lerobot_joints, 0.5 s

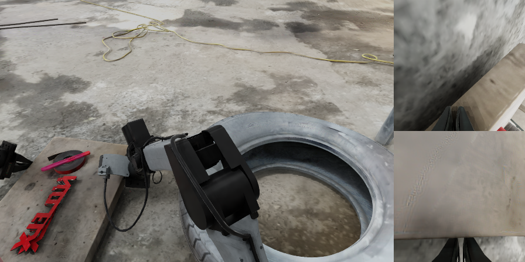R joints 43 133 96 -13 -7 -63, 417 186 41, 39 52 -76, 83 16 54, 7. L joints 48 139 109 -56 46 -25, 410 501 35, 57 -44 -69, 71 -15 68, 7. Camera -126 -109 630, 79 15 -59, 18 -98 0
{"right_j1.pos": 43.1, "right_j2.pos": 132.7, "right_j3.pos": 96.2, "right_j4.pos": -13.0, "right_j5.pos": -6.6, "right_j6.pos": -63.2, "right_grip.pos": 7, "left_j1.pos": 47.5, "left_j2.pos": 139.3, "left_j3.pos": 109.3, "left_j4.pos": -55.7, "left_j5.pos": 45.9, "left_j6.pos": -24.8, "left_grip.pos": 7}

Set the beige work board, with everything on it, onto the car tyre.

{"right_j1.pos": 44.2, "right_j2.pos": 129.8, "right_j3.pos": 94.7, "right_j4.pos": -10.3, "right_j5.pos": -9.6, "right_j6.pos": -67.0, "right_grip.pos": 16, "left_j1.pos": 46.5, "left_j2.pos": 138.1, "left_j3.pos": 107.6, "left_j4.pos": -56.6, "left_j5.pos": 52.7, "left_j6.pos": -20.9, "left_grip.pos": 16}
